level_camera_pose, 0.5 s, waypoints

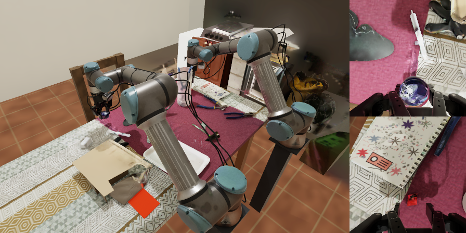R 123 817 1391, 0 100 0, -29 0 -96, 54. L -414 794 989, 1 100 0, -54 0 -84, 54. Camera 875, 0 63 78, 100 0 0
R531704598500600500471500404054 L396699497501600500446500416054

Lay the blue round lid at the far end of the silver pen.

L446703488501600500423500436013
